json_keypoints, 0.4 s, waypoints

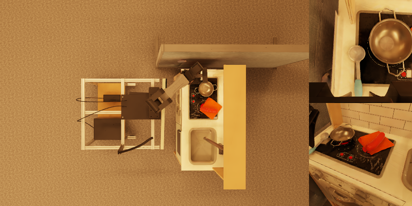R 218 152 45, 39 -2 -92, 4 -100 4, 35. Camera -57 16 2009, 3 -1 -100, 100 0 3
{"arm": {"points": [170.8, 154.2, 155.6, 217.1, 179.2, 44.4, 219.2, 124.8, 46.4]}}

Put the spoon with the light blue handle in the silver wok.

{"arm": {"points": [173.9, 156.2, 126.2, 221.8, 183.3, 16.1, 224.4, 127.9, 17.5]}}
